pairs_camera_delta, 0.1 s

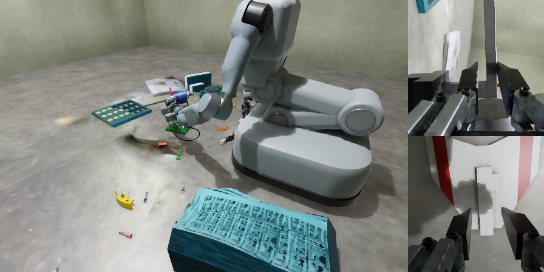R 308 -142 1557, -1 84 54, -79 33 -52, 32. L -251 -227 1374, -51 -43 74, -15 -81 -57, 19. Camera 770, 1 -84 -54

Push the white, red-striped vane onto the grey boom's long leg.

R: position x=+0 y=+10 z=+7 rotation rx=+0.0 ry=+0.1 rz=+0.0 grip=-1 | L: position x=+0 y=+0 z=+0 rotation rx=+0.1 ry=+0.0 rz=-0.1 grip=+1
